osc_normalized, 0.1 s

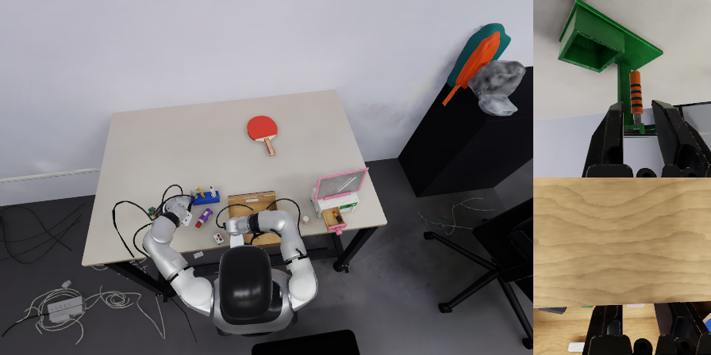R 291 55 24, 34 1 -94, -2 100 0, 23. L 344 346 74, 20 62 -76, -95 31 1, 23. Camera -134 -40 1051, 54 -2 -84, -5 -100 -1

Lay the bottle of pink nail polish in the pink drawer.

[0.000, 0.000, 0.000, 0.000, 0.000, 0.000, 0.47, 0.000, 0.000, 0.000, 0.000, 0.000, 0.000, 0.43]
